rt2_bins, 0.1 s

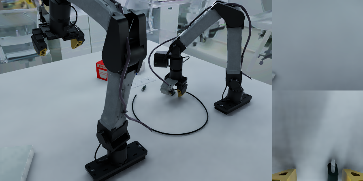R 217 -159 13, 1 -9 -100, 95 32 -2, 39. L 273 354 326, 48 -1 -87, 2 -100 2, 94. Camera -492 598 589, 71 -52 -48, -59 -81 0

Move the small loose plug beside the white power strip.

0 128 128 128 128 128 128 146 128 128 128 128 128 128 0
